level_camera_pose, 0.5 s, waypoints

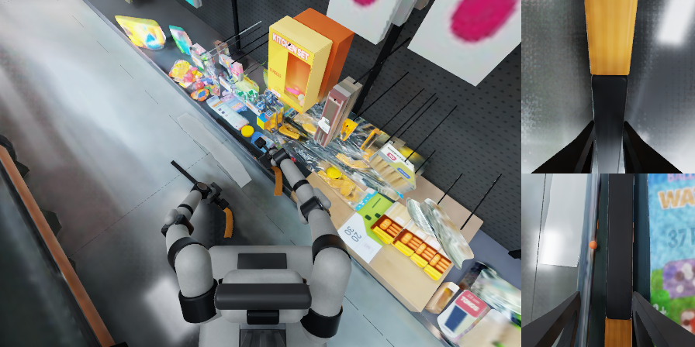R 12 1093 610, -38 86 34, 69 2 73, 43. L -266 1252 470, -9 99 10, -66 1 -75, 22. Camera 1114, -1 90 44, 100 1 0
R503773403462586534569502573043 L434813367491599510434501425022

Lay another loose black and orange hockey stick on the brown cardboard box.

R515749387471592527566499575044 L441787367490599509433500425000
